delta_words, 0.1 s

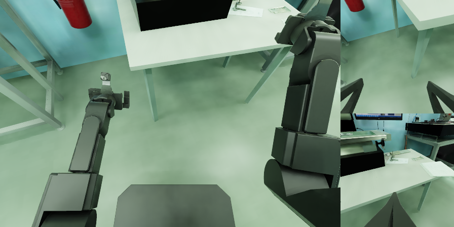R 358 243 458, 18 18 97, 98 0 -19, 0. L -233 504 397, -6 52 85, 99 13 -1, 99. Base. Camera 485, 0 86 51, 100 0 0

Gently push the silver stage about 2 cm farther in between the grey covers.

R right 0 tipaway 0 L close 1 B506492509
